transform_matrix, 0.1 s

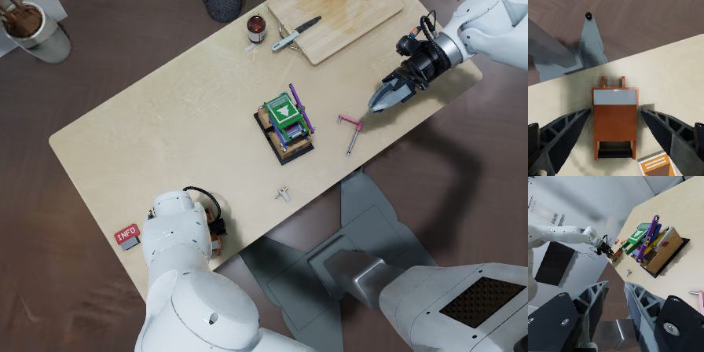R 404 -148 231, -4 91 -41, 51 -34 -79, 23. L 368 359 21, -18 6 -98, 24 97 1, 78. Camera 304 207 903, 14 -9 -99, -52 -85 0
right matrix: 0.857 0.514 -0.040 0.404 0.244 -0.337 0.909 -0.148 0.453 -0.789 -0.414 0.231; gripper: 0.023
left matrix: -0.955 0.235 -0.179 0.368 0.229 0.972 0.056 0.359 0.188 0.012 -0.982 0.021; gripper: 0.078

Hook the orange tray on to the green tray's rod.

right matrix: 0.857 0.514 -0.040 0.404 0.244 -0.336 0.910 -0.148 0.454 -0.790 -0.413 0.231; gripper: 0.021
left matrix: -0.955 0.238 -0.180 0.366 0.231 0.971 0.056 0.358 0.188 0.012 -0.982 0.014
